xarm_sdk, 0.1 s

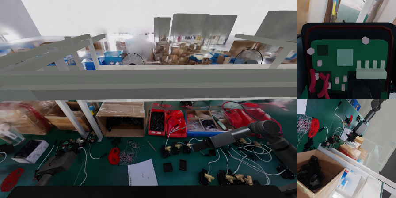R 308 -229 344, -14 92 -36, -42 28 87, 76. L 389 490 193, 97 3 -23, 10 -94 33, 54. Base. Camera 71 -2 837, 78 0 -62, 0 -100 0
right.set_servo_cartesian([308.2, -229.1, 344.5, 112.7, 20.2, -163.2])
right.set_gripper_position(787)
left.set_servo_cartesian([388.6, 490.1, 193.4, 124.6, -66.2, 59.2])
left.set_gripper_position(563)
base.move(0.0, 0.0, 0.0)

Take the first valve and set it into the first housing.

right.set_servo_cartesian([306.6, -228.8, 351.6, 111.1, 23.0, -163.8])
left.set_servo_cartesian([387.9, 485.2, 202.0, 118.4, -65.0, 66.7])
left.set_gripper_position(428)
base.move(-0.2, 0.0, 0.0)
